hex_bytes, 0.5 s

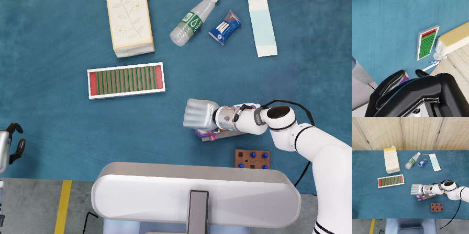R 91 994 157, 23 88 -41, -91 35 23, 15, tips -20 104 108, -41 119 136, -43 79 92, -54 79 74, -68 84 61. L -414 931 125, 62 67 40, -6 -47 88, 16, tips 28 98 114, 53 114 133, 49 78 87, 63 78 74, 72 83 55. Camera 1117, 0 98 19, 100 0 0

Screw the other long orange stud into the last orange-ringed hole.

7FD8087FC57780571EFFF800800800800800800800800800800800800800800800800800800800800800D16800800800800800800800800800800800800800800800
